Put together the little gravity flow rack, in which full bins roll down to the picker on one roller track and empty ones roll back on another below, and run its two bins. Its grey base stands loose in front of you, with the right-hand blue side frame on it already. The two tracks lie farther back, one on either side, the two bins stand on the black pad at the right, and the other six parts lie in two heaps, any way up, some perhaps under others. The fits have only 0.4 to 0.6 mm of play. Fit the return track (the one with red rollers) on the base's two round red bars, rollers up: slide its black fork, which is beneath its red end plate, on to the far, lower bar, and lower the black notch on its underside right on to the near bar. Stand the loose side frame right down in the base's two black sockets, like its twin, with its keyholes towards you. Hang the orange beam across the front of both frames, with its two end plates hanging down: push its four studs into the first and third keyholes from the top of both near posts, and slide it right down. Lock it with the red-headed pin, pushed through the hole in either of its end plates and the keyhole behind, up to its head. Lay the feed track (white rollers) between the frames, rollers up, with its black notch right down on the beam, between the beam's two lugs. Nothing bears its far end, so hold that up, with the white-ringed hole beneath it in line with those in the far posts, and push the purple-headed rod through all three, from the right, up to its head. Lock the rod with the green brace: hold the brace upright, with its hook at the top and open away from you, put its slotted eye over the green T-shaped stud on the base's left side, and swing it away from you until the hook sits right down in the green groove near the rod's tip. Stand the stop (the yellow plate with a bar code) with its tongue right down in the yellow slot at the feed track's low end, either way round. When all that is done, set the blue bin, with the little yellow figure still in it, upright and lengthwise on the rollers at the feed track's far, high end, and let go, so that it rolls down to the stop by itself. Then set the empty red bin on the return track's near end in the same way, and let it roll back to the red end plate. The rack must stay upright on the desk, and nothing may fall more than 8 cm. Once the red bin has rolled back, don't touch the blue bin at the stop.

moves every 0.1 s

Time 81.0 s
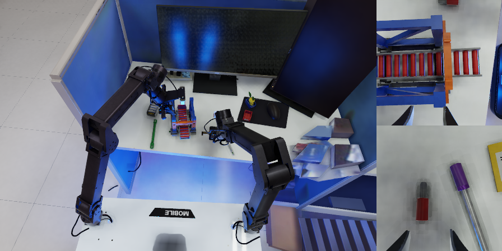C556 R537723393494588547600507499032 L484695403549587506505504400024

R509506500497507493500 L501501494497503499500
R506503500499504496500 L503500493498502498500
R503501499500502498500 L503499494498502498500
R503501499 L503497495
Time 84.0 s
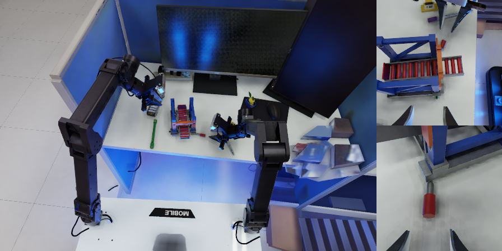C556 R529727395427564523530500595032 L473677400570571504503503400024

R498499498499498503500
R498499498499499503500
R499499498
hold
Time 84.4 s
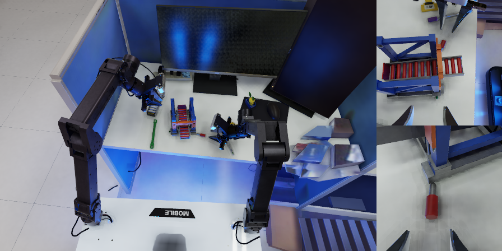C556 R529727395425562522529501596032 L473677400570571504503503400024

hold
hold
hold
R491508503
R482515505
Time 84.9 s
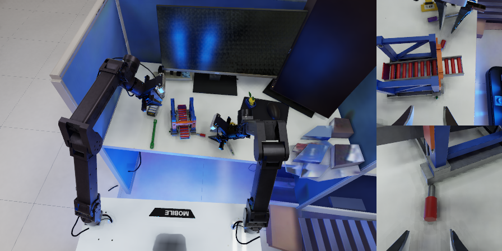C556 R528727395425562523529501596032 L473677401570571504503503400024

R480517505
R484514506
R491510506
R495507505
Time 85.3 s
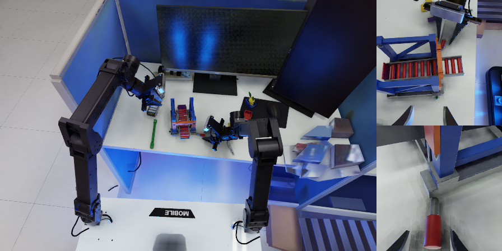C556 R521733396424561521529502596032 L473677401570571504503503400024

R497504504
R498503503
R499502503500501499468
R500502503500501499468
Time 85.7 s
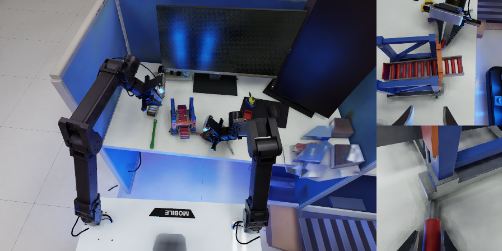C556 R520733397424561522529502596016 L473677401570571504503503400024

R500502502500501499482
R501501502500501499488
R501501502500501499488
R501502501500501499488
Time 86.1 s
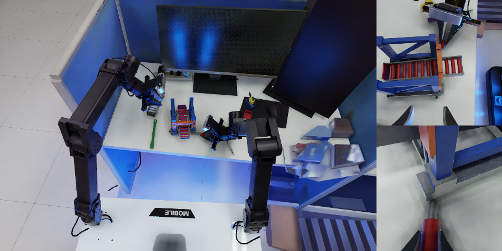C556 R520733397424561522529502596013 L473677401570571504503503400024

R500490501
R500479500
R500470500
R500468500
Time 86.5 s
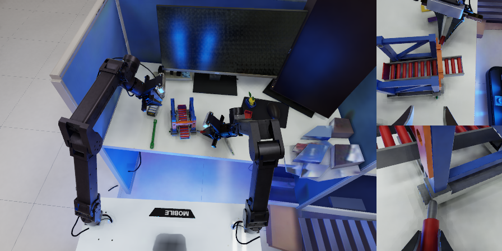C556 R520726398425562523530501595013 L473677401570571504503503400024

R500480498
R500491498
R500498498
R500498499
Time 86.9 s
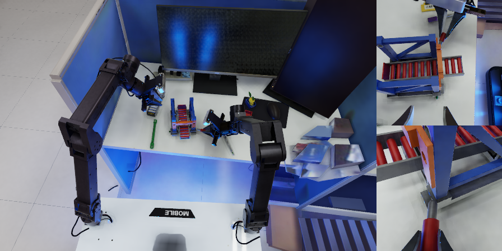C556 R520723397425562522530502595013 L473677401570571504503503400024

R500497500
R500497500
R499497499
R500497500
hold
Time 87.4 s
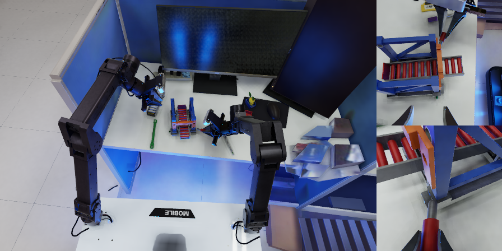C556 R520723397425562522530502595013 L473677401570571504503503400024

hold
hold
hold
R493487487500511504490
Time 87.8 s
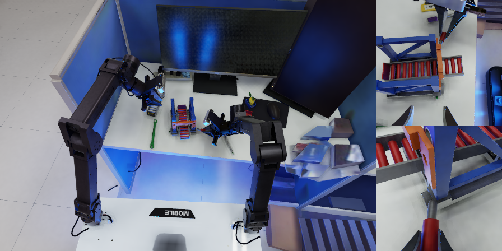C556 R520722396425561523532503595013 L473677401570571504503503400024

R486474474499523507490
R478470478499530508490
R477475486499533509490
R476484490497535509490
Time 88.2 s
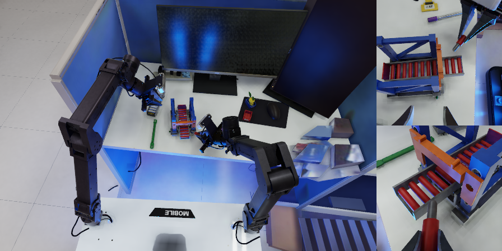C556 R511713385431556546560508579013 L473677401570571504503503400024

R475487493497535509490
R474490497498536510490
R475493500499536510490
R473498503499536510490
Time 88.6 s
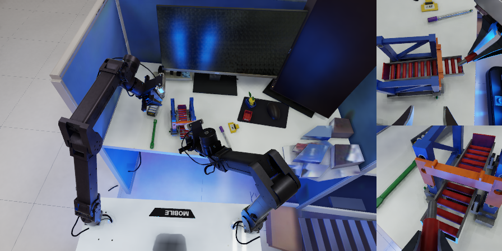C556 R498710382449552569585517550013 L473677401570571504503503400024

R471502505498536510490
R473506510499533509490
R477509514499529507490
R491508515500518504490
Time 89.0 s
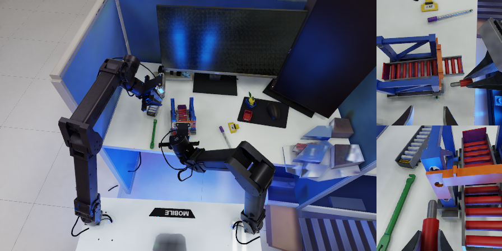C556 R485713385470550581595526519013 L473677401570571504503503400024

R501503512501509502490
R504499511502505500490
R503498510502504500490
R503499507502503499490
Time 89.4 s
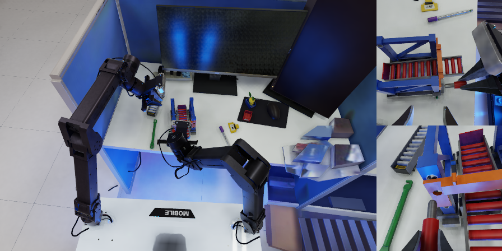C556 R485713388472549582595528515013 L473677401570571504503503400024

R503500505501503499490
R503500504501503499490
R503501503501503499490
R503501502502502499490
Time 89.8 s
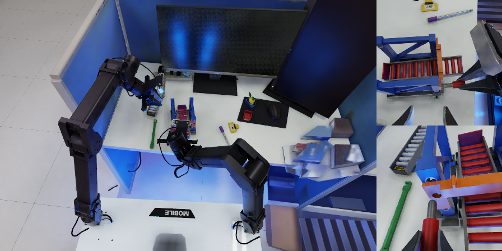C556 R485713389473550582595527515013 L473677401570571504503503400024

R504500503502502499490
R503499502
R502500501
hold
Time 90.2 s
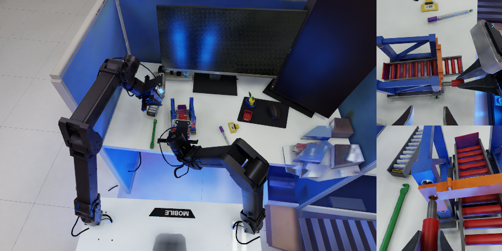C556 R486713389474549584595527514013 L473677401570571504503503400024

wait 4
R500499501
hold
R500498500
R499498502
R499498504
R499498506
